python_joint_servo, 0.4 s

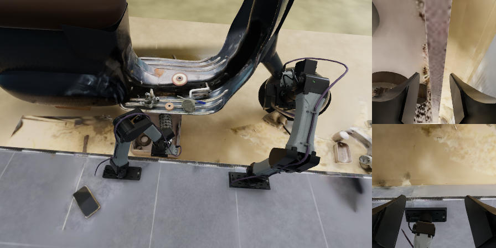R joints -12 85 109 -88 -5 -10, 267 -388 231, 45 -1 -89, -1 -100 1, 87. L joints -46 117 38 -13 0 44, 167 202 -198, -2 2 -100, -100 1 2, 43. Camera -197 -7 866, 49 2 -87, 6 -100 1
right.servo_j([-0.209, 1.479, 1.903, -1.534, -0.085, -0.179])
right.gripper.move(0.087)
left.servo_j([-0.803, 2.040, 0.668, -0.222, 0.000, 0.773])
left.gripper.move(0.043)

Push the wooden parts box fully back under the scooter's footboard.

left.servo_j([-0.806, 2.163, 0.669, -0.086, 0.000, 0.774])
left.gripper.move(0.042)
